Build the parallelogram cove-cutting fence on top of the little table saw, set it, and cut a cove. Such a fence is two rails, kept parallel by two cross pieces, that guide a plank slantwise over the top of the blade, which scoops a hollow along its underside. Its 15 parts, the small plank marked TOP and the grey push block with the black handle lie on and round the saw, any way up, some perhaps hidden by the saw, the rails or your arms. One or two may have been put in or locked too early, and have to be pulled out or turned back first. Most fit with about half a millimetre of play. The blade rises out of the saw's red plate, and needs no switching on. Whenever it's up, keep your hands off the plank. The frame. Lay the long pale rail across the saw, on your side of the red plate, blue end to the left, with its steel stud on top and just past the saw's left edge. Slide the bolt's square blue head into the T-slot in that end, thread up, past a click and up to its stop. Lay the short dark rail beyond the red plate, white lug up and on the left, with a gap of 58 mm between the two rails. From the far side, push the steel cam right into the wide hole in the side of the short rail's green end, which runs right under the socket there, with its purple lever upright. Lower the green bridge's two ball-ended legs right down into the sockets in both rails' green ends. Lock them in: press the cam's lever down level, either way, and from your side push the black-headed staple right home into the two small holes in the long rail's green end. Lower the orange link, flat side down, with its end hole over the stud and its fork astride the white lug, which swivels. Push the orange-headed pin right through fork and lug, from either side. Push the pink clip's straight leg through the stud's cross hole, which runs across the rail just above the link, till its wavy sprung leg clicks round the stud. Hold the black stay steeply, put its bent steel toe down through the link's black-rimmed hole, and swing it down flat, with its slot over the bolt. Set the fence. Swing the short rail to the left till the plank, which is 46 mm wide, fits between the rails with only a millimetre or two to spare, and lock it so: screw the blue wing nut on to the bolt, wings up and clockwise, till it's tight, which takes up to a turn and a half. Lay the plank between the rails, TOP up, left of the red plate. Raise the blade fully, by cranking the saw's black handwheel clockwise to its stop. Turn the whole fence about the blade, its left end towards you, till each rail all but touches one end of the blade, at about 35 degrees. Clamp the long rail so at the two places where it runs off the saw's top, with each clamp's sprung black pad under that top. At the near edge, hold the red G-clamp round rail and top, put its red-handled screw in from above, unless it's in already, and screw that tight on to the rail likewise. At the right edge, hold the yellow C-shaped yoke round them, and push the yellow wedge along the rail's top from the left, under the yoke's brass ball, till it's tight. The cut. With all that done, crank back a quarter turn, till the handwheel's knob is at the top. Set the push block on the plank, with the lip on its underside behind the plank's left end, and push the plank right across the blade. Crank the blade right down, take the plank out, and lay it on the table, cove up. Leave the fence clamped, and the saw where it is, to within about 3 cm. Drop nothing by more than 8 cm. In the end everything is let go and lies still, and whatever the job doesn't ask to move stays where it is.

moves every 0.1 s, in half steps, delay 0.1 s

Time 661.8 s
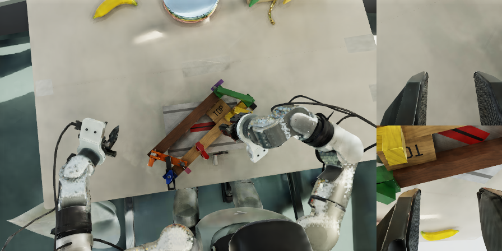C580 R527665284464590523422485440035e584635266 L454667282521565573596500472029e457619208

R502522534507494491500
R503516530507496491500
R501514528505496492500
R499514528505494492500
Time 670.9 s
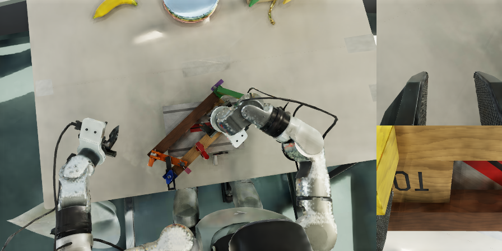C580 R520685292482596523429503430070e567639269 L454667282521565573596500472029e457619208

R520496516503502494500
R518494518
R520494522505502494500
R522492522505502494500
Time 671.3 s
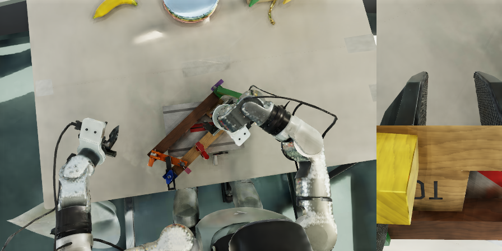C580 R522686293484597521429503430070e566638269 L454667282521565573596500472029e457619208

R520492522504504496500
R514492518504502498500
R510490517506504499500
R508490515506502497500
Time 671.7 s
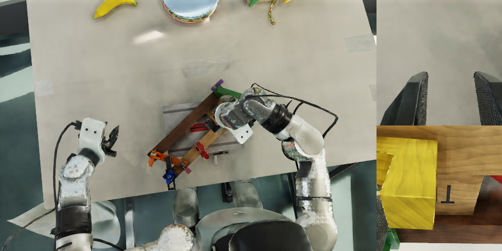C580 R524686294485597520429503429070e566638269 L454667282521565573596500472029e457619208

R509490513506504499500
R509490513506504499500
R507490513506502499500e504486500
R501492508
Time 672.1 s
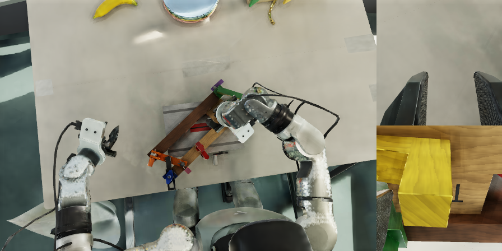C580 R525686295486597521428505430070e567637269 L454667282521565573596500472029e457619208

R502496504
hold
hold
hold
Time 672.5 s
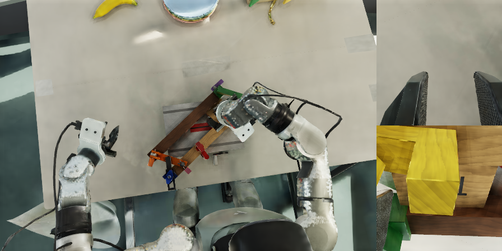C580 R525685296486596523428506430070e567636269 L454667282521565573596500472029e457619208

hold
hold
hold
hold
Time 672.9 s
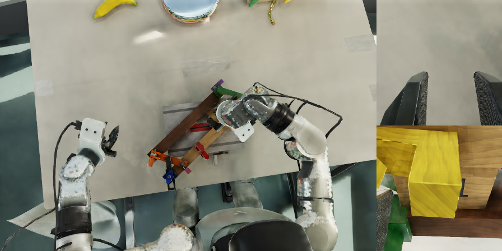C580 R525685296486596523428506431070e567636269 L454667282521565573596500472029e457619208

R500504500
R502508502
R504510502
R506512505
R504512502
R502512502502502498500
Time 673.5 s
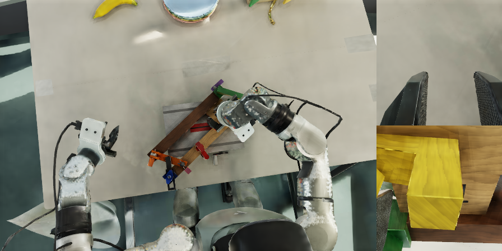C580 R525687296486596522428506431070e567637269 L454667282521565573596500472029e457619208

R498508500
R494506497502500502500
R491504493
R489504491499498506500
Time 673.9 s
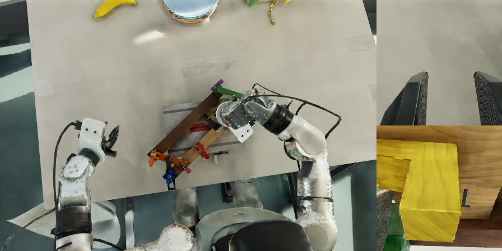C580 R525688296485596523428506431070e567638269 L454667282521565573596500472029e457619208

R487502493499498508500
R485502490497498510500
R487500495499498510500
R488502495499498510500
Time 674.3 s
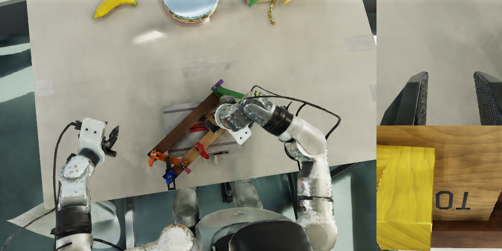C580 R523688294482596522429502430070e568639269 L454667282521565573596500472029e457619208

R492502497501498506500
R496500502
Re500492500
hold
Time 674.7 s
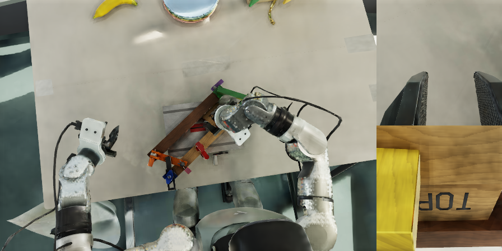C580 R522688293478595522429500429070e569640268 L454667282521565573596500472029e457619208

hold
hold
hold
hold
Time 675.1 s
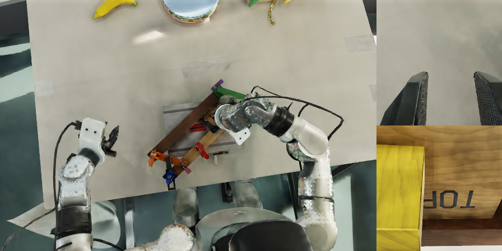C580 R522688294479595522429501430070e569639268 L454667282521565573596500472029e457619208

R498500500500500500460
R498500500500500500460
R500500500500500500460
R500500498500500500460
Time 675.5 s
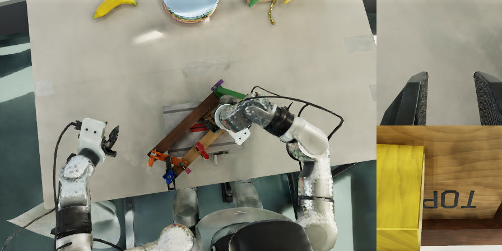C580 R522688294478595522429501430064e569639268 L454667282521565573596500472029e457619208

R498500498500500500460
hold
hold
hold
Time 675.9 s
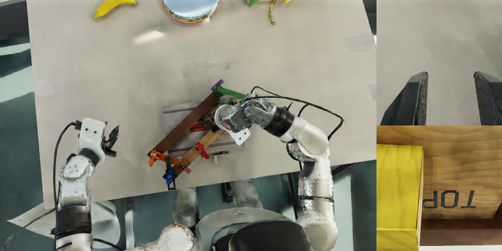C580 R522688294479595523429501430064e569639268 L454667282521565573596500472029e457619208

hold
R500488500 L526496517511510495535
R500476500 L553492532521520488535
R502480502 L547492527519518490522
